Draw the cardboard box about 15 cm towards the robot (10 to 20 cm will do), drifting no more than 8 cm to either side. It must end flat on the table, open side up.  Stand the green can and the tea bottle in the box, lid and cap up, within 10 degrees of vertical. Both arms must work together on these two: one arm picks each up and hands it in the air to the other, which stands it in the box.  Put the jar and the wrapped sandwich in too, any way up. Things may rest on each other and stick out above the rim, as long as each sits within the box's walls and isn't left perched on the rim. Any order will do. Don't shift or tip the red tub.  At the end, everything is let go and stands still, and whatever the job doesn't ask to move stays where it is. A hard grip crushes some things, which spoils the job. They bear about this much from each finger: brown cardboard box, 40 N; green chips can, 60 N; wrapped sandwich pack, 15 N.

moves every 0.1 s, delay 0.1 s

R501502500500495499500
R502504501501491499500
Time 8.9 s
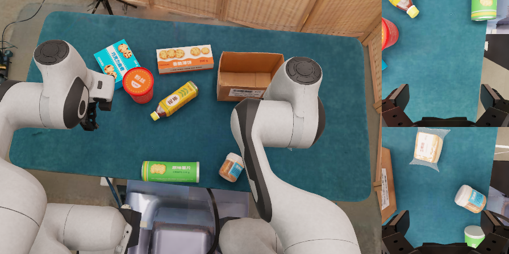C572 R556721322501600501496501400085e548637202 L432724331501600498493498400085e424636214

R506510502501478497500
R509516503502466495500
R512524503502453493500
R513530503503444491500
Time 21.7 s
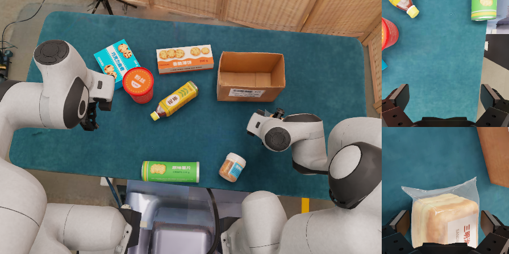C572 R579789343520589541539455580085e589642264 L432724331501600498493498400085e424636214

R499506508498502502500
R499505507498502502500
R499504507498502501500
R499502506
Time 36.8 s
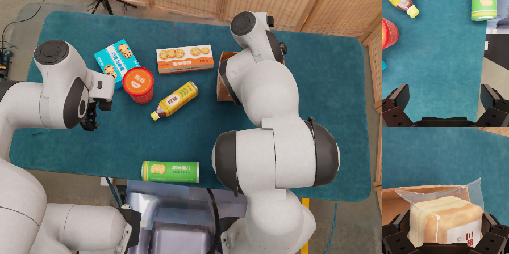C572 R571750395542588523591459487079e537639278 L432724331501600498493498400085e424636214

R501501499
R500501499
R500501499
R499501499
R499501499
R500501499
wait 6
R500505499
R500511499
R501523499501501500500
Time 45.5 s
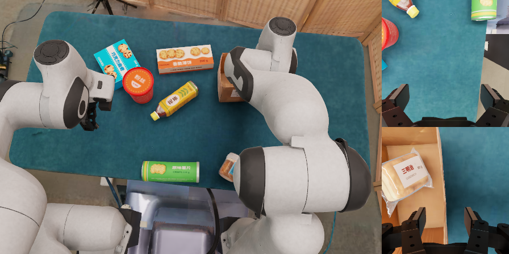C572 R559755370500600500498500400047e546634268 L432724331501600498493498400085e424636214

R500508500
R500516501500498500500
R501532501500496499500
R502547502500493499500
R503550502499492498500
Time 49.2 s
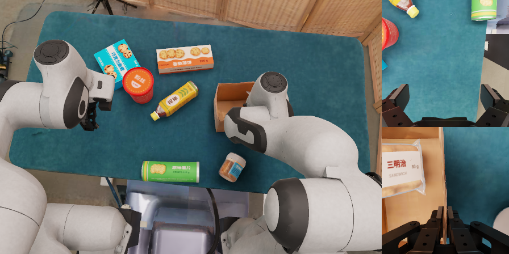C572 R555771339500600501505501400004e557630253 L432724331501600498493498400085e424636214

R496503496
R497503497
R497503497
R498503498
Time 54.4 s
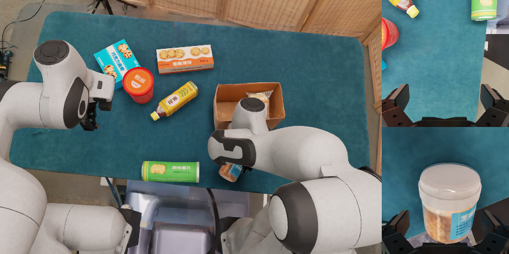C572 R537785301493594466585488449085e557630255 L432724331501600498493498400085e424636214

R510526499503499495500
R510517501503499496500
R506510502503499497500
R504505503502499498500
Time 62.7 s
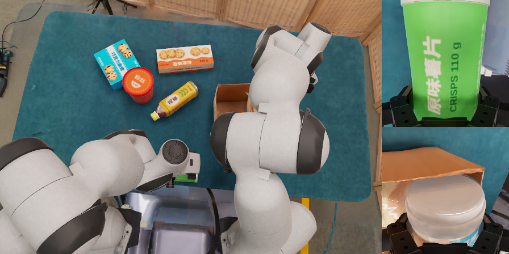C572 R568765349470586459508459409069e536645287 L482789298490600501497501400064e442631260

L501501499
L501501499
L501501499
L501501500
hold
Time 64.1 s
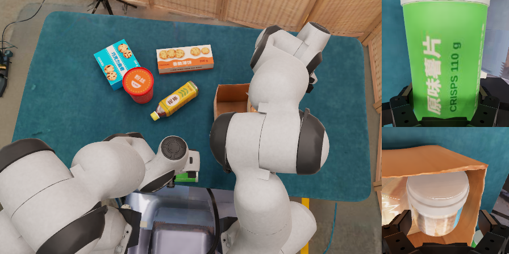C572 R568765349470586459508459409080e536645287 L483787297492600496500496400064e441630254

R505490504 L501434508504503497490
R509476510 L504431519504504489490
R513463516 L506432528503504481490
R508448519500501499500 L510441541501504471490
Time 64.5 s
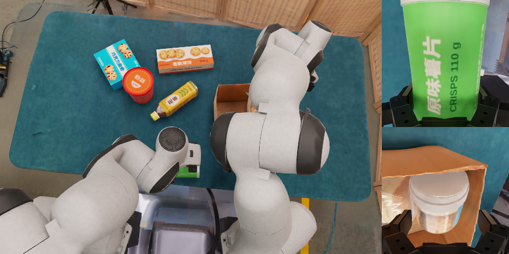C572 R568763350470586459508460409079e537645287 L484773300496600497499497400064e435630238

R503439520501502497500 L513449548499505463490
R483435514504503494506 L516456554497506458490
R463433507506504491506 L520460557496506455490
R444434500508504489500e535461428 L523462559496507454490
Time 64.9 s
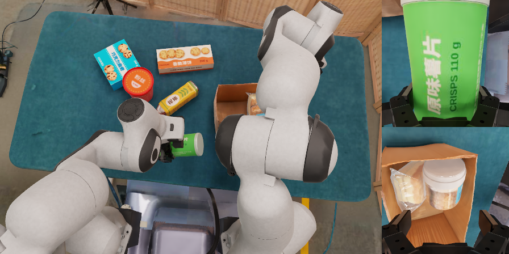C572 R567745358472589465504464407085e540640280 L487756317536593495495497400064e424630237

R432437496510505489500 L527463563496507454490
R428441493512506490500 L529464566497507454490
R429443491513507491500 L529464570497506454490
R431443490513507492500 L529466573498506454490
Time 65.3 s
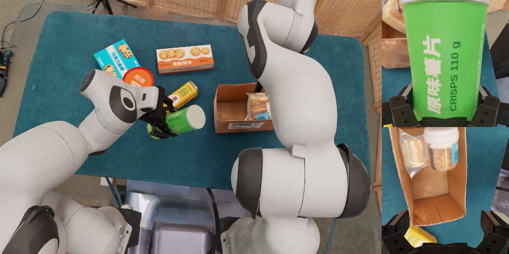C572 R547726360483595474495473404085e548632263 L493744334574566488489494401064e424629253

R433444492514507492500 L527467575498505454490
R435444494514507491500 L523472571499505458490
R437446496514507490500 L520477566499504462490
R443451498513507489500 L517485552500504471490
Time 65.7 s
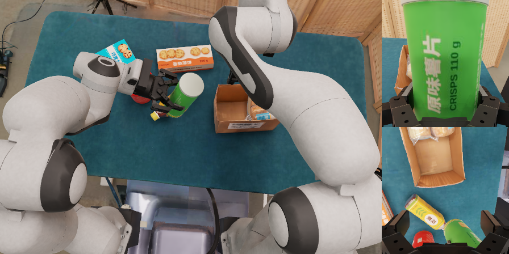C572 R528711359488598485488484402085e559630253 L498734350593532483483495401064e430632272

R449454502512507489500 L515489539501503478490
R465465504510505490500 L512493524502502486490
R478474505507504491500 L509492513502501491490
R493485504504503493500 L507491507502500494490
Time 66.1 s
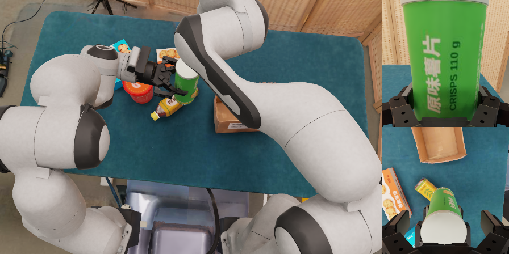C572 R509697359495600498483497402085e560629249 L501733361597514480480497402065e436639288

R503492504501503494500 L505490504502500495490
R507497504500502495500 L505490503502499496490
R508498503500502495500 L505491503502499496490
R508498504500502495500 L504493502501499497490
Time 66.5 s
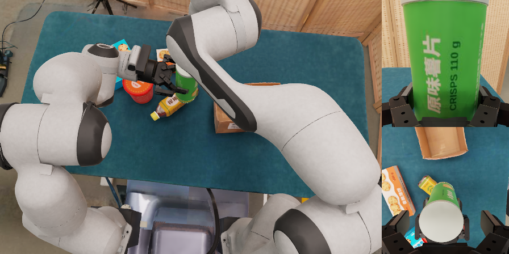C572 R508696359496600499481498402085e559629249 L502732361597512480480498402065e436640290

R507498504500502495500 L503495500
R506498504500501496500 L502498500
R503499503500501497500
R501500502
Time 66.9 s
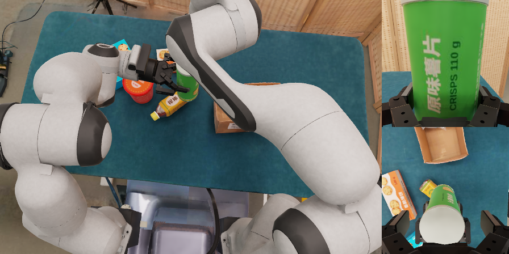C572 R510695359499600499480499402085e559629250 L502731362598510480480499402065e436640290

hold
hold
hold
hold
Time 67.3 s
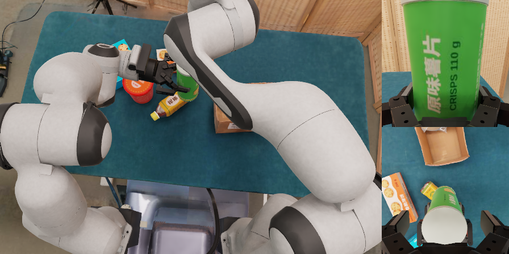C572 R510695360501600499480499402085e557629250 L502730362598510480480499402065e436640290

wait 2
R499503499
R499506499
R497515500500499501500
R495525501500499502500
R491533502501499503500
R487539503501499504500
R481537502501499504500
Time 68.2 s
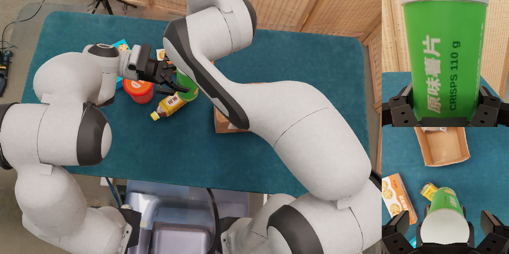C572 R510700360501600499480499402085e556629251 L502730362598510480480499402065e436640290

R477534502500499504500
R473529503500499504500
R472525504500499504500
R476520504501500504500
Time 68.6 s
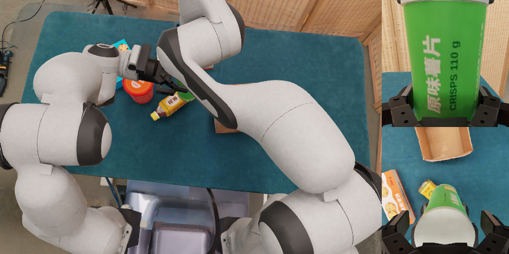C572 R505708361501600499480499402085e553630253 L502730362598510480480499402065e436640290

R481516503501500504500
R487511502501500504500
R491507501500501505500
R493505501500501505500
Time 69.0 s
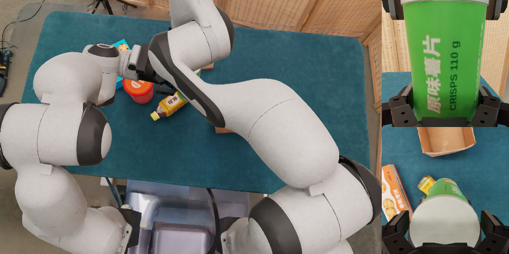C572 R501711362502600499481500402085e550630254 L502730362598510480480499402065e436640290

R494505501500501505500
R494504501501500504460
R494504501501500504460
R495504500500500504460
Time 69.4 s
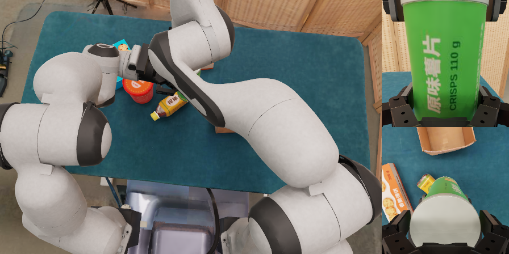C572 R500711362500600499480500402077e550630254 L502730362598510480480499402065e436640290

R497504499500500503460
R498504499500499502460 L501499498
R498503499500499501460 L502499498
R498503498500499501460 L502498498
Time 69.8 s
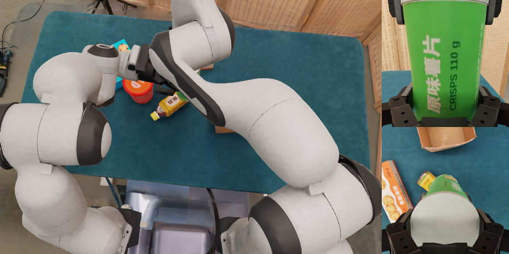C572 R500712363498600500480499402069e550630254 L502731362598510481481499402065e436640290

R498502498 L502497498
R499501499 L502496499
R499501499 L502496499
R499501499 L502496499
R499501499 L502496499
R499501499 L502496499501501499520
R499501499 L502496499501501499520
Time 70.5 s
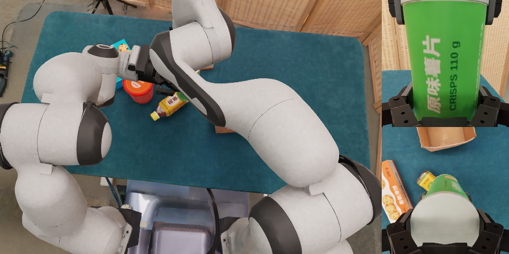C572 R500712363498600500480499402069e550630254 L502731362598510481481499402065e436640290

R499501499 L501496499501501499520
L500498500501501500514
R500497499 L491504503500499501505
R500495500 L483509505
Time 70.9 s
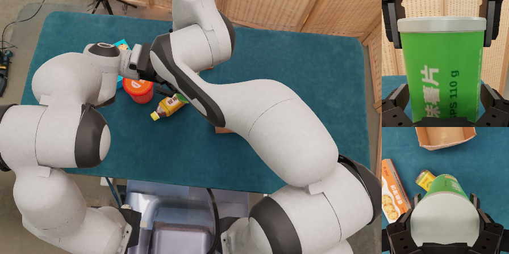C572 R499714362497600499480499402069e550630254 L504728361597509479479501402085e436639289

R506494501 L468511508498498504500
R511494501500498499490 L455511510498498505500
R528493500501496499490 L452516510496494513500
R544493500501494498490 L456520511493491520500
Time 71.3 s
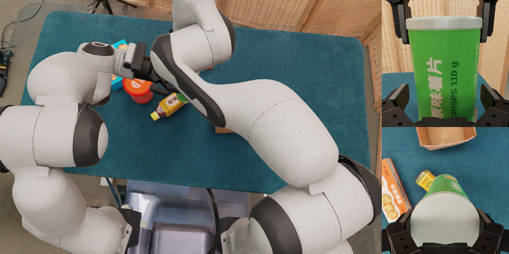C572 R500714362497600500482499402069e551630254 L496729363598512481481500402085e434638287

R564493499500492498490 L470530509490485532500
R577494496500490498490 L483537506489481540500
R583495492499489498490 L492541500488478546500
R584495490499489498490 L497542496487476548500
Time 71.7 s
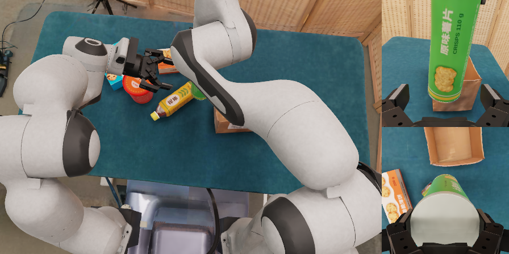C572 R515713364498600501489500401069e556630252 L489737368592538492496489401085e432635282

R576495488499489498490 L497543495487475549500
R568495488499490497490 L494543496488475549500
R550496489499492497490 L491543498489476546500
R531497491499495497490 L490534501493481534500
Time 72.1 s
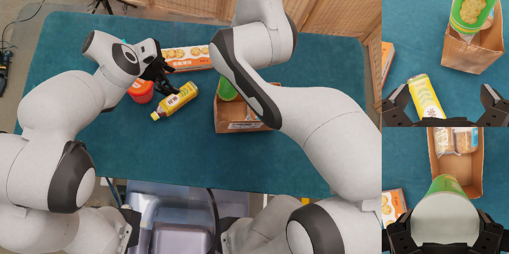C572 R539712363499600501500501400069e566630247 L490749367558581502528482406085e434632271

R521498492499496497490 L489533504493482531500
R513499493499497497490 L487529505495485525500
R511499494499498497490 L487533507494484529500
R510499494499499497490e500500495 L491529508496487523500
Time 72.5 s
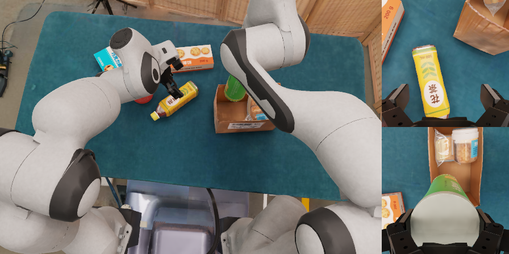C572 R542711362499600501503501400069e568630245 L488754366532595503545487412085e437632271

R510499495499499497490e500500495 L495533511495485528500
R510499495 L497531513496486526500
R508499496 L496529513495487524500
R505498496 L497523512496491516500
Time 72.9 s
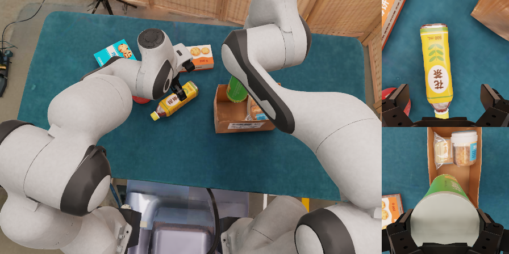C572 R543712361500600500503500400069e568630245 L488760366511599502557495418085e440634274

R502498497 L494517512497494510500
R500499498 L492512511499497506500
L491509509499498504500
L492508507499498504500
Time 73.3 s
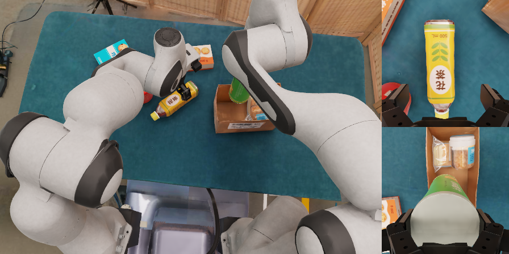C572 R544711361501600500504500400069e568630244 L489763367503600500561499421085e445636278

L493508505499499504500
L495508505499499503500
L498507503
L500504502
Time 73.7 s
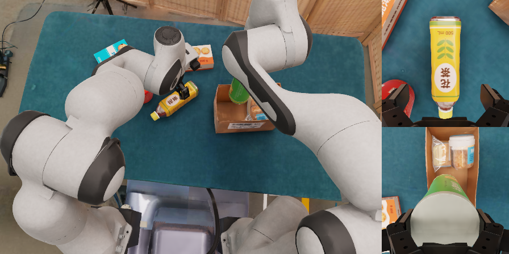C572 R544711360501600500504500400069e568630244 L487764368500600500562500421085e445636279

hold
hold
L500498499
L499498499
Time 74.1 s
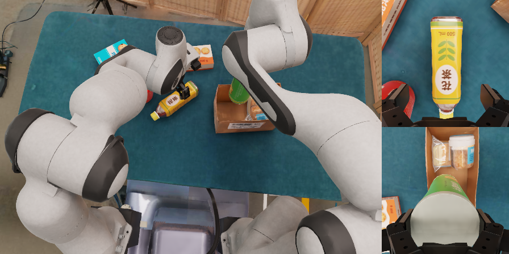C572 R544711360501600500504500400069e568630244 L487765369499600500562500422085e446637280

L499498499
L499499498
L499499498
L499499498
L499499498
L499499498
L499499498
L499499498
L499499498
L499499498
L499499498
L499500498
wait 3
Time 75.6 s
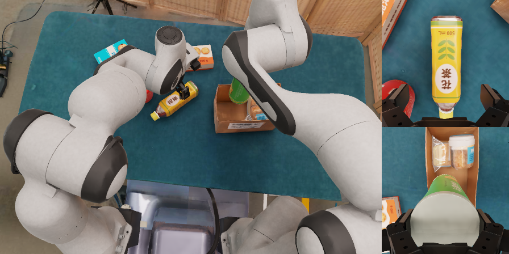C572 R544711360501600500504500400069e568630244 L487765369500600499562500422085e446637279

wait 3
R498505501 L501505501
R496511502 L501510501
R495527502 L502524501
R495543501500499500490 L503538503
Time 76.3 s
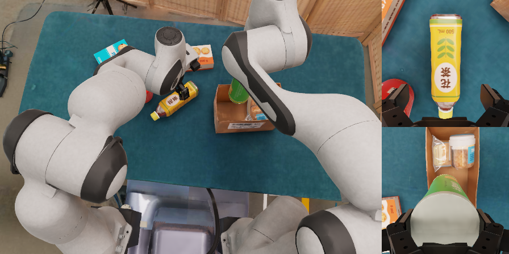C572 R544713361501600500504500400069e568630245 L486765368499600499562499422085e447637280

R497558501 L505550504
R498567501 L507559505
R498568501 L508559506
R497567502 L508557507
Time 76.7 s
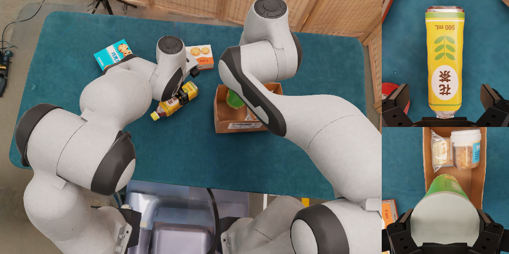C572 R544729360502600501503501400069e565630248 L486778367498600499562500421085e451641284

R497558502 L507550508
R498551504 L507544509
R499540504 L507534510
R500533505 L508526511
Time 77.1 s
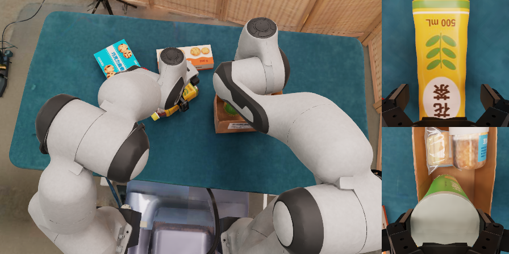C572 R543744360502600500503500400069e559630253 L486790366498600499562500421085e455645290

R500524505 L508518512
R500518505 L509512512502499498500
R500511504 L509509511502499498500
R500507504 L508508510
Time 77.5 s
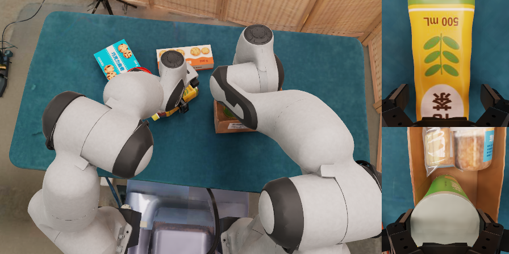C572 R543750360502600500503500400069e555630256 L486792366498600499562501421085e456647292

R500505503 L508508510501499498460
R499504503 L508507509501499498460
R499504503 L507505508501500498460
R499504503 L505503506501500499460
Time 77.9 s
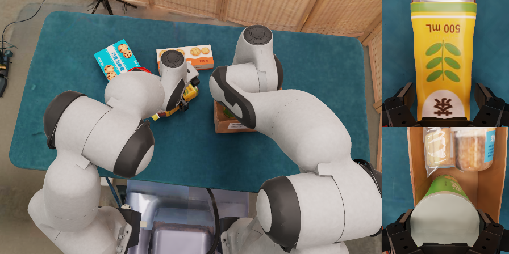C572 R543750360502600500503500400069e554630257 L488793368499600500562501422062e457648292

R500504503 L502498504500500499460
R500503503 L501493502500500499460
R500501503 L500494501500500499460
R500500502 L500495501500500500460
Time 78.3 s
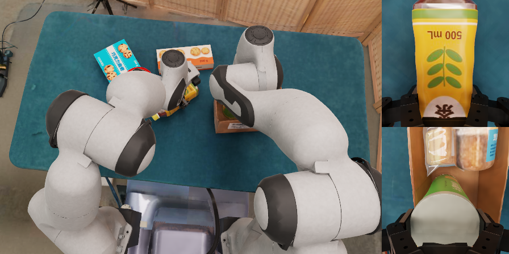C572 R543751360501600500504500400069e553630257 L488793369499600500562501422047e457648293

L500495501500500500460
L500495501500500500460
L500495501
L500495501
L500495501
L500495501
R501499501500500500516 L500490501
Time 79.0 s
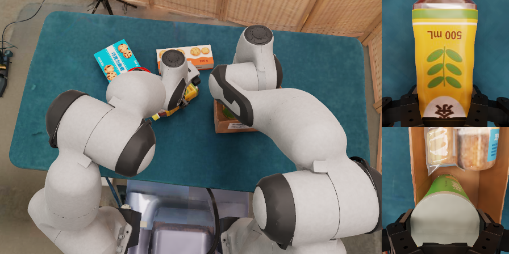C572 R543751361501600500504500400069e553630257 L488793369499600500562501422046e457648293

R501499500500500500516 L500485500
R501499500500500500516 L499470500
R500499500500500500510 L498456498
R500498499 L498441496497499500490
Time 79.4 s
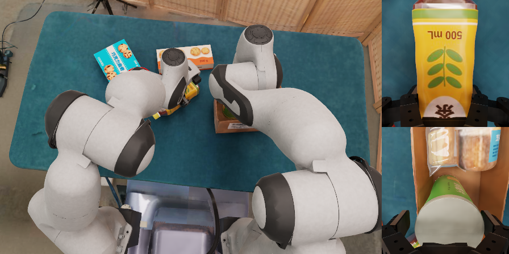C572 R543751361501600500504500400084e553630258 L489790370500600501562501422046e456647292

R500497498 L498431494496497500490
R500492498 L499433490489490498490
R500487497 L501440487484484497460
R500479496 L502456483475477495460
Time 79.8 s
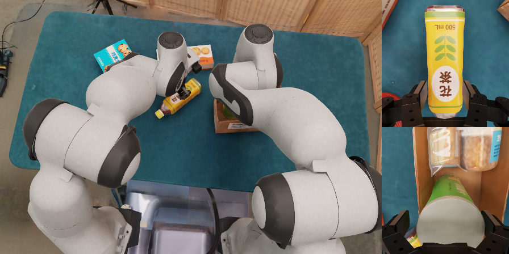C572 R543750362501600501504501400085e553630258 L489773370503600495566494425040e451641286

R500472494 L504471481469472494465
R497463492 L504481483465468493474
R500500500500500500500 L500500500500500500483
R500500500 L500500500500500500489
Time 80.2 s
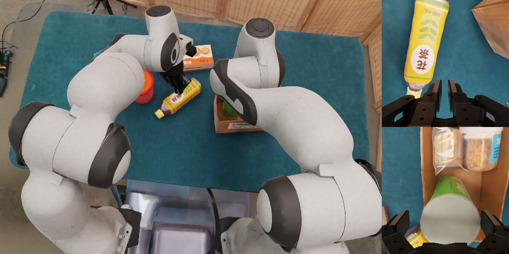C572 R542744364500600502506502400085e554630256 L490759365515594470581471449002e447639285

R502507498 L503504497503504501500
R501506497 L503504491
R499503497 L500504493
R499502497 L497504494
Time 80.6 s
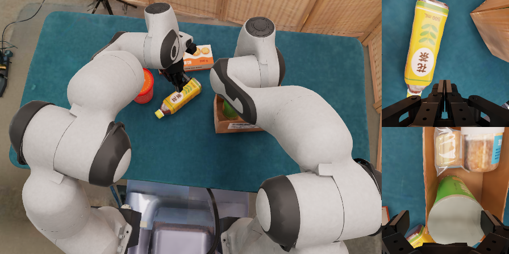C572 R543746364502600501506501400085e554630257 L492759366514595472579472445002e447640286

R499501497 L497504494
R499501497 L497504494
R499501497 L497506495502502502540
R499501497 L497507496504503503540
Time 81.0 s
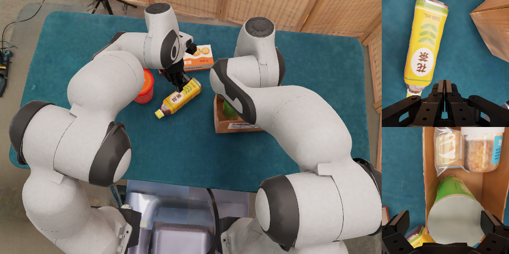C572 R543746364502600501506501400085e554630257 L491759366514595472579472445003e447640285

R498501497 L498511500508506505540
R498501497 L498514503512509506540
R499501497 L499517505515512507540
R499500498 L499519505517513507540
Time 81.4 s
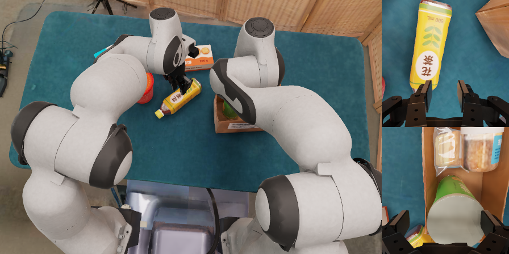C572 R543746364502600501506501400085e554630257 L491763367508598481576481437041e448640285

L499522504516513507540
L498524504515512506535
R499498499 L497530503512510505526
R499498499 L497536503509507504517
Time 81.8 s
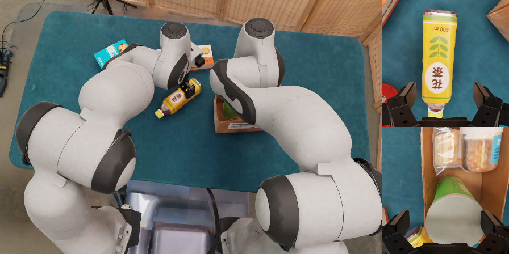C572 R543746363502600501506501400085e554630257 L492768369501600494568495427073e450640284

L497544502506504503507
L497550502503502502500
L498551503
L499551503
